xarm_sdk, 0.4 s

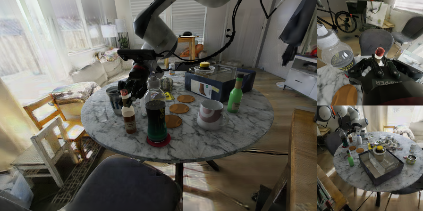R 647 323 131, -24 82 -51, 96 28 -1, 31. Camera 259 574 352, 59 -65 -47, -76 -65 -5
arm.set_servo_cartesian([646.5, 323.0, 131.1, -179.2, -59.0, 105.4])
arm.set_gripper_position(298)

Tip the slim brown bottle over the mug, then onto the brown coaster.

arm.set_servo_cartesian([647.7, 320.5, 144.5, -179.8, -60.0, 105.1])
arm.set_gripper_position(4)
